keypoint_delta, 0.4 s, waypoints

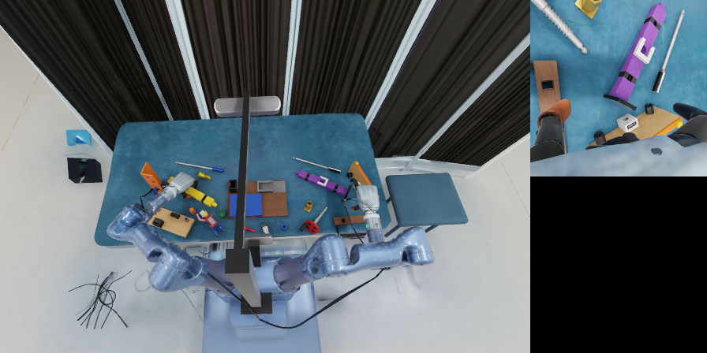R 366 1091 497, -30 84 45, -5 -48 88, 102, tips -1 74 136, -7 164 134, -13 79 74, -29 85 66, -47 88 59. L -367 1234 580, 23 96 -13, 49 1 87, 36, tips -1 99 117, 14 132 135, 23 76 91, 36 82 76, 55 87 71. Camera 1265, -1 88 48, 100 1 0

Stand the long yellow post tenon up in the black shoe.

L499483503483501470519501532t500500500i500500500
